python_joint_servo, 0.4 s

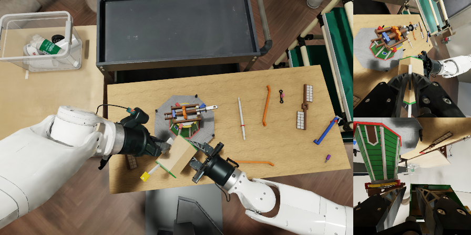R joints -21 -25 -27 -125 -118 24 18, 376 -11 206, 64 75 -17, -75 66 11, 21. L joints -53 -62 76 -107 -144 30 -36, 370 52 278, -5 -70 -71, -45 -62 65, 6. Camera 308 22 861, 24 -1 -97, -4 -100 0
right.servo_j([-0.371, -0.443, -0.476, -2.176, -2.057, 0.418, 0.318])
right.gripper.move(0.021)
left.servo_j([-0.927, -1.090, 1.330, -1.876, -2.513, 0.522, -0.626])
left.gripper.move(0.006)

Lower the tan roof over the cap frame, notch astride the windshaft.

right.servo_j([-0.371, -0.330, -0.502, -2.234, -2.097, 0.427, 0.275])
right.gripper.move(0.022)
left.gripper.move(0.000)
